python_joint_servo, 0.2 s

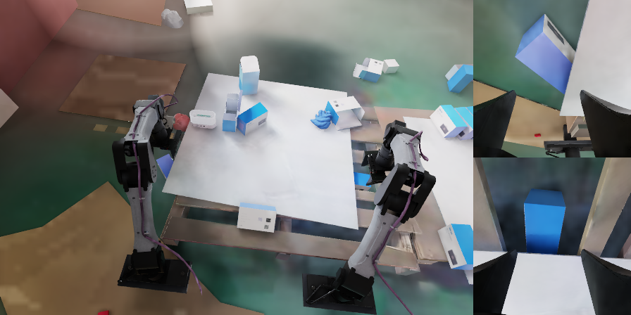R joints -19 136 119 -70 11 69, 435 -454 141, -1 -20 -98, -100 -2 2, 87. L joints 10 135 120 -71 1 11, 431 381 147, 5 -2 -100, -2 -100 2, 87. Camera -121 41 1025, 55 4 -84, 10 -100 2
right.servo_j([-0.337, 2.366, 2.070, -1.223, 0.195, 1.210])
right.gripper.move(0.087)
left.servo_j([0.178, 2.364, 2.091, -1.246, 0.024, 0.198])
left.gripper.move(0.087)

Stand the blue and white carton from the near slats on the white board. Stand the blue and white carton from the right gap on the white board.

right.servo_j([-0.349, 2.396, 2.103, -1.211, 0.220, 1.249])
left.servo_j([0.180, 2.406, 2.152, -1.258, 0.014, 0.208])
